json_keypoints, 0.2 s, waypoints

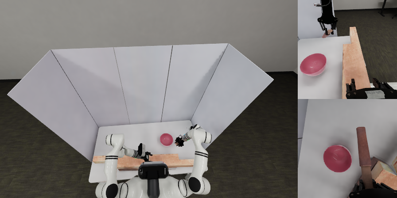R 371 -267 242, 3 34 -94, -89 -42 -18, 24. L 252 -8 241, -2 -71 -70, -100 2 0, 51. Camera -77 34 1421, 66 -4 -75, -5 -100 1
{"right": {"points": [367.1, -307.8, 355.0, 390.4, -257.8, 246.3, 351.5, -275.9, 238.4]}, "left": {"points": [254.4, 77.6, 325.3, 216.8, -6.8, 241.0, 287.6, -8.5, 240.9]}}

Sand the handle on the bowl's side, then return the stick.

{"right": {"points": [398.2, -224.0, 341.1, 411.9, -180.7, 229.6, 394.8, -190.3, 225.6]}, "left": {"points": [254.4, 77.9, 325.2, 216.7, -6.6, 240.9, 287.9, -8.3, 240.8]}}
